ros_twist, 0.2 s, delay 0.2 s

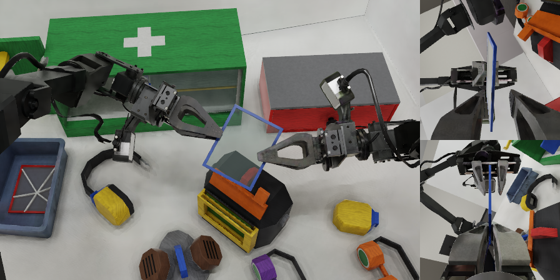R 253 -51 233, 0 99 -10, 43 -9 -90, 3. L 297 21 242, -48 -85 -22, 47 -3 -88, 24. Camera -104 59 826, 55 -4 -83, -7 -100 0

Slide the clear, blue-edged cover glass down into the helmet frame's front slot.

right_twist: {linear: {x: 0.000, y: 0.000, z: 0.000}, angular: {x: 0.00, y: 0.00, z: 0.00}}
right_gripper: {position: 0.000}
left_twist: {linear: {x: 0.000, y: 0.000, z: 0.000}, angular: {x: 0.00, y: 0.00, z: 0.00}}
left_gripper: {position: 0.025}
